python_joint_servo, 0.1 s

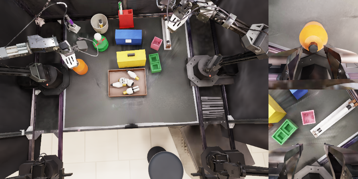R joints -38 -20 21 -1 80 2, 181 -252 242, 9 12 -99, 77 -64 0, 40. L joints 19 -32 50 2 70 -6, 68 303 135, 1 0 -100, -93 -37 -1, 43. Camera -287 -21 1020, 19 -1 -98, -6 -100 0
right.servo_j([-0.662, -0.344, 0.365, -0.017, 1.401, 0.032])
right.gripper.move(0.040)
left.servo_j([0.328, -0.564, 0.880, 0.041, 1.227, -0.100])
left.gripper.move(0.043)

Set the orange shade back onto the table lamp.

left.servo_j([0.332, -0.559, 0.901, 0.041, 1.203, -0.101])
left.gripper.move(0.042)
